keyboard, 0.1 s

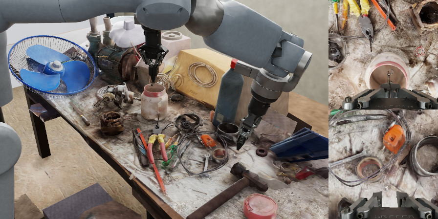R 212 581 794, -20 97 13, 53 0 85, 22. L -34 496 1032, 0 100 0, -94 0 34, 3. Camera 627, 0 51 86, 100 0 0

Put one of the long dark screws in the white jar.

R> x1 L> d1 f8 w1 x3
